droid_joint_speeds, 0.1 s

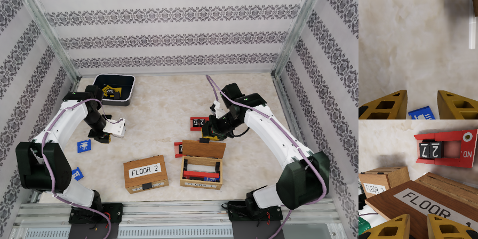R joints 20 80 70 -67 -33 24, 230 -126 186, 1 58 -82, 1 -82 -58, 13. L joints -4 89 73 -72 8 96, 275 265 128, 2 -13 -99, -99 15 -4, 25. Camera -167 -41 893, 56 2 -83, -1 -100 -3

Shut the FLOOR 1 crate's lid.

[0.28, -0.49, -0.37, 0.07, 0.07, 0.34, 0.87, 0.31, 0.17, 0.16, -0.02, 0.00, 0.15, 0.74]
